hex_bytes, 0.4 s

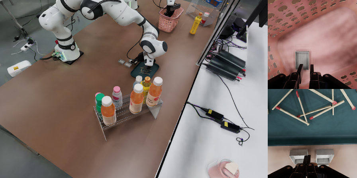R 44 858 914, -57 74 35, -53 0 -85, 1. L 434 822 1578, 11 99 -1, -82 8 -56, 18. Camera 884, 5 81 59, 100 -6 0

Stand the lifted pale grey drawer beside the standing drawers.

8007FD806800800800FD880180180380681D7F5CC0
